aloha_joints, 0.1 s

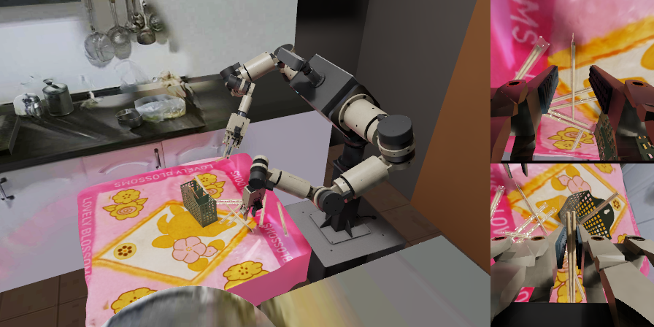R joints 21 86 31 -94 40 84 -10, 461 -55 247, 52 41 -75, 86 -27 44, 10. L joints -23 89 120 53 -40 -105 46, 441 176 81, 6 -20 -98, 96 26 0, 35. Camera 851 1239 1125, -29 -77 -56, -94 35 0
[-0.400, 1.558, 2.102, 0.931, -0.702, -1.840, 0.798, 0.46, 0.365, 1.497, 0.546, -1.635, 0.700, 1.464, -0.170, 0.13]

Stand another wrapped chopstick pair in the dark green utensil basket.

[-0.400, 1.558, 2.102, 0.931, -0.702, -1.840, 0.798, 0.47, 0.322, 1.487, 0.665, -1.573, 0.639, 1.364, -0.023, 0.09]
